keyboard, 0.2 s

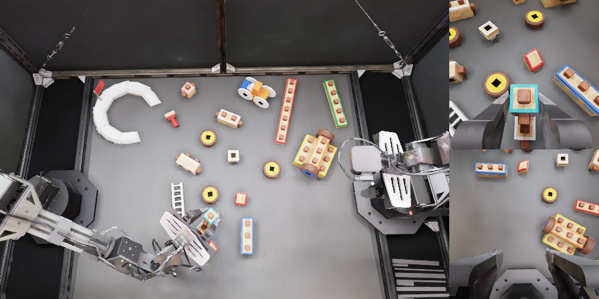R 285 690 156, -41 91 0, -2 -1 100, 51. L -43 838 91, 48 70 52, 72 1 -69, 31. Camera 925, -1 95 31, 100 1 0

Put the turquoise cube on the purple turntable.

L> d1 f5 s1 x31
